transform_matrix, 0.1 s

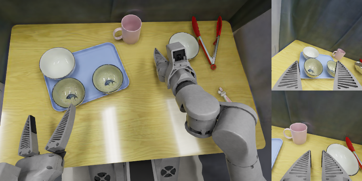R 586 -100 97, 82 3 -58, 14 -98 16, 35. L 355 255 179, 93 -1 -37, 12 -94 32, 119. Camera 273 63 640, 28 -9 -96, -8 -99 7
right matrix: 0.560 0.145 0.816 0.586 0.211 -0.977 0.028 -0.100 0.801 0.157 -0.578 0.097; gripper: 0.035
left matrix: 0.351 0.120 0.929 0.355 0.343 -0.939 -0.009 0.255 0.871 0.321 -0.371 0.179; gripper: 0.119

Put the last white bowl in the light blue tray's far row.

right matrix: 0.554 0.135 0.822 0.593 0.228 -0.974 0.006 -0.115 0.801 0.184 -0.570 0.097; gripper: 0.036
